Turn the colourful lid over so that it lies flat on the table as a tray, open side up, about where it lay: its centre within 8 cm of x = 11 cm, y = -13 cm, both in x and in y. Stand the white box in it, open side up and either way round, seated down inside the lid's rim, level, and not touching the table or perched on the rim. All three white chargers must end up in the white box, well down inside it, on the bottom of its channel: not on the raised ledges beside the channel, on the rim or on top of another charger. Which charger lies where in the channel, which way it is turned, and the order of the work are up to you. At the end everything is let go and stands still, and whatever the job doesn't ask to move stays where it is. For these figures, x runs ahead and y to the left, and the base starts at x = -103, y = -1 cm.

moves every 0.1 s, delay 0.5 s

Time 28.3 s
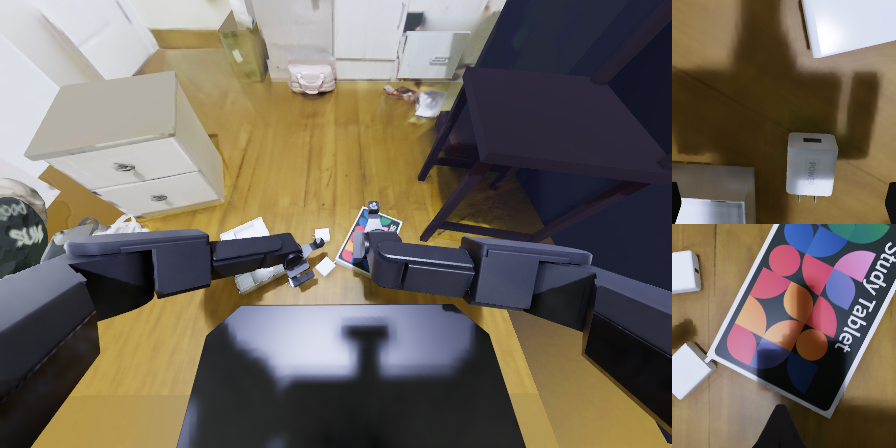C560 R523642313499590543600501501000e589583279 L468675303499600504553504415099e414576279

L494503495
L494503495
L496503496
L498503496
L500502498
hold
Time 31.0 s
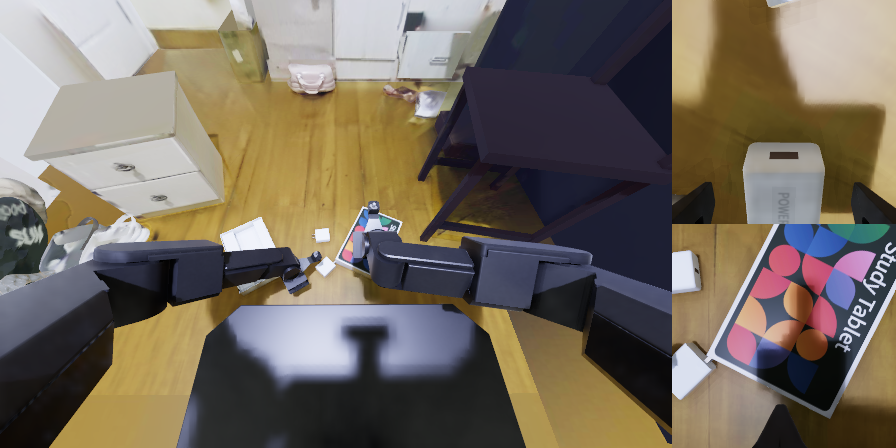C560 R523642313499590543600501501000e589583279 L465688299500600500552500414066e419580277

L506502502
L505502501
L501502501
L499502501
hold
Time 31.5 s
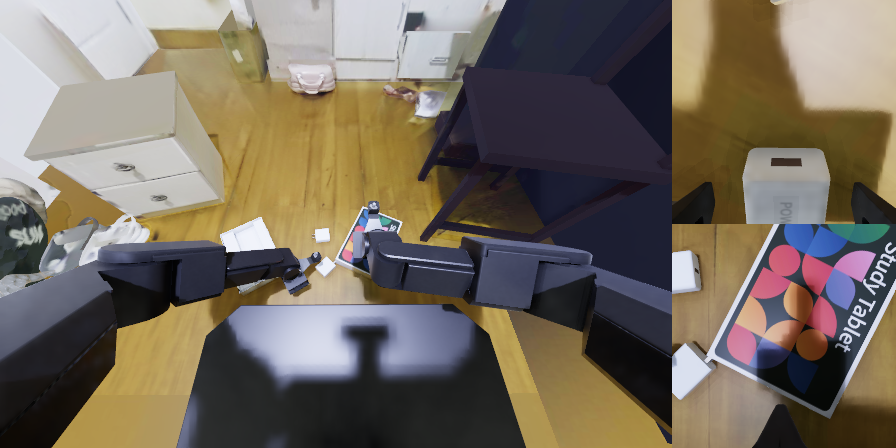C560 R523642313499590543600501501000e589583279 L465689299500600500552500415066e420581277

hold
hold
L501501500500500500460
L501501500500500500460
L500501500500500500469
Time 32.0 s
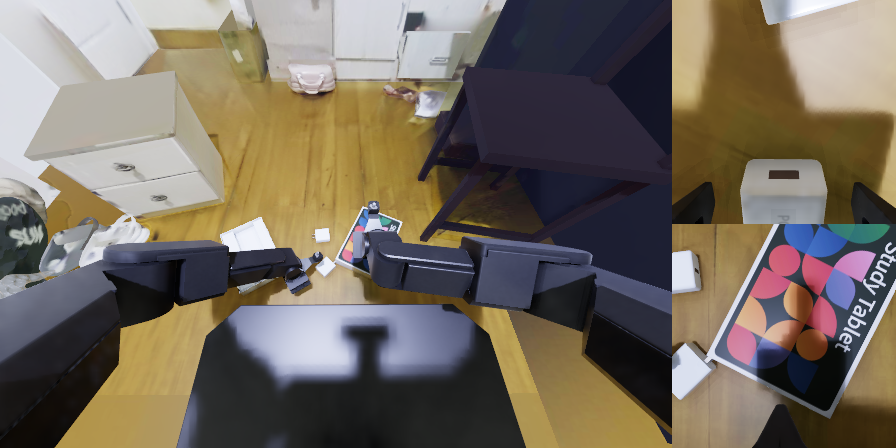C560 R523642313499590543600501501000e589583279 L466689299499600500552501415066e421581278

L500501500500500500489
L500501500500500500489
L500501500500500500489
hold
hold
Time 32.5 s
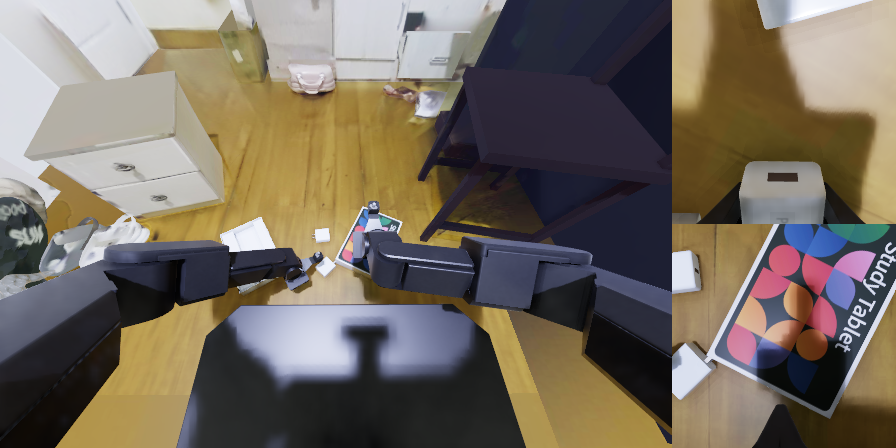C560 R523642313499590543600501501000e589583279 L466690299500600500552501414034e422582278

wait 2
L500498500
L500496500
L500487500
L500478501
L500466502
L496458508
L495458513502504498490
L497462513502507497490
L490474514502512498490
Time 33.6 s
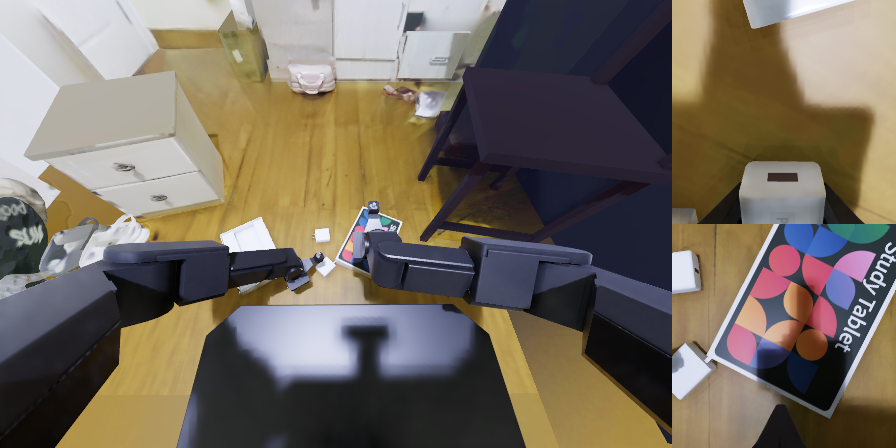C560 R523642313499590543600501501000e589583279 L467688297499600499551500414034e420581278

L483484514502516498490
L476491514501516500490
L473493515501516502490
L470495519502516503490
L470495519502516502490
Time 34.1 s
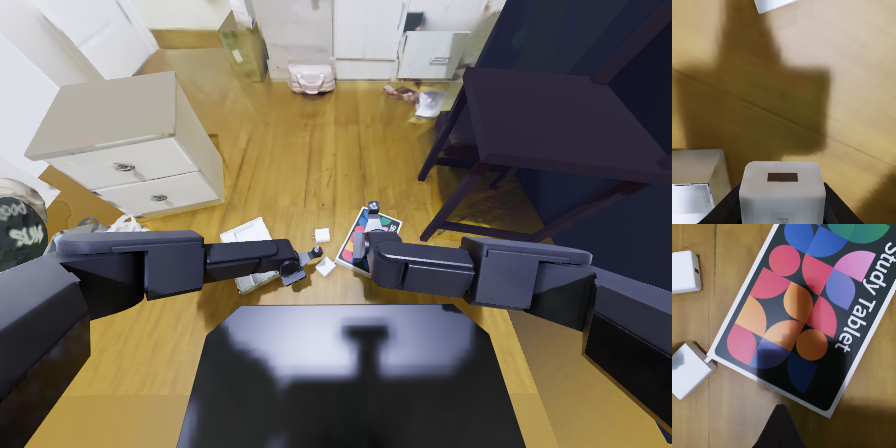C560 R523642313499590543600501501000e589583279 L466674298500600499544499410034e412573279

L469495518502516502490
L468495518502516502490
L469495517502516502490
L470494518501516502490
L470494517501516502490
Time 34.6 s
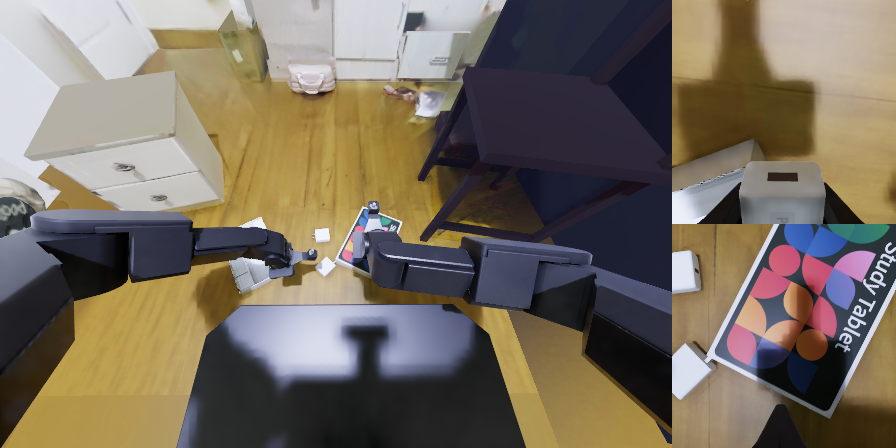C560 R523642313499590543600501501000e589583279 L460671302502600499511498401034e410566284

L471494519502516502490
L474494516502516502490
L475494516502516502490
L477494515501517501490
L477494516501517501490
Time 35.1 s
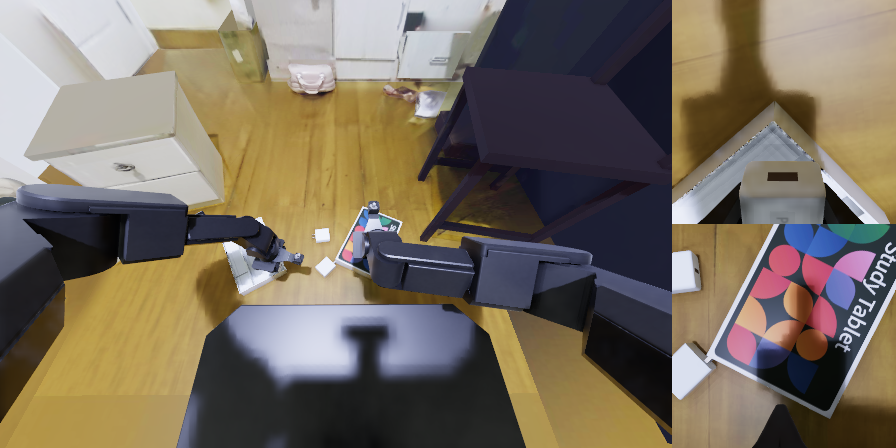C560 R523642313499590543600501501000e589583279 L450670306502600498477499403034e411559289

L477494516501516501490e495493500
L480494516502517501490e493495498
L484494515501514498490
L478495511500516500490
L473496513501515502490
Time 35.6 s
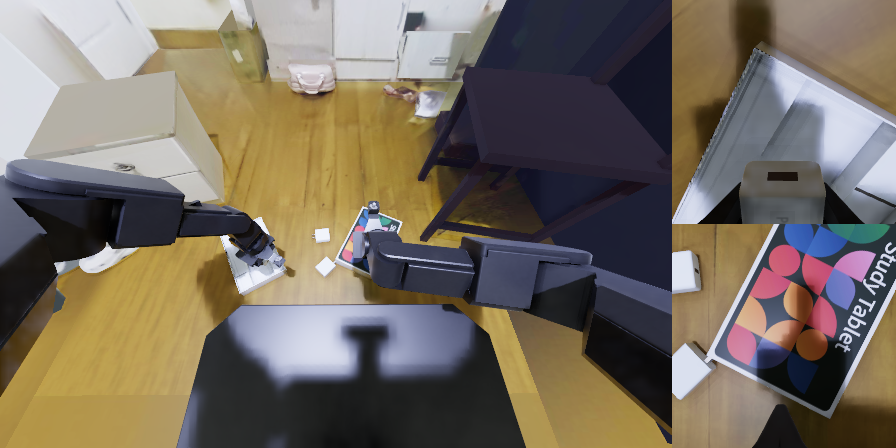C560 R523642313499590543600501501000e589583279 L440670311501600499446500416034e412554292

L477497515502512501490e490499494
L484498511502507501490e487504490
L492503504501499498490
L491506500500500499490
L490505504501500500490
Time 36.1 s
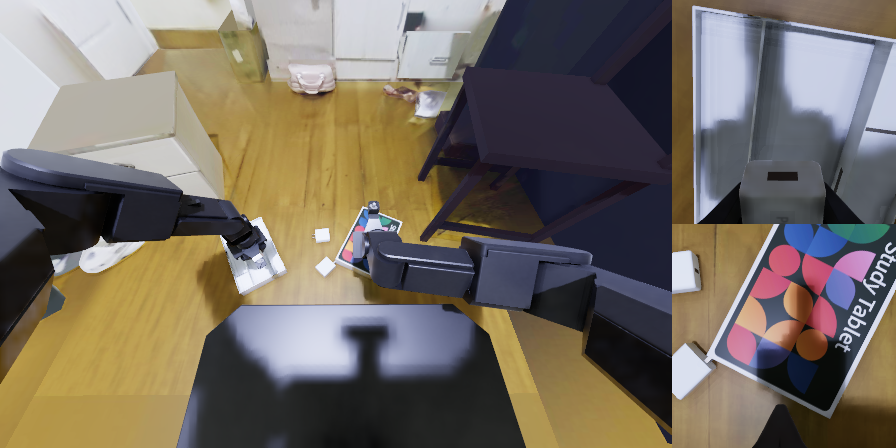C560 R523642313499590543600501501000e589583279 L433669316501600498421500439034e412552293

L491504505501501501490e495507494
L493506502e495509492
L500507500500497498490
L499504502
L500500506
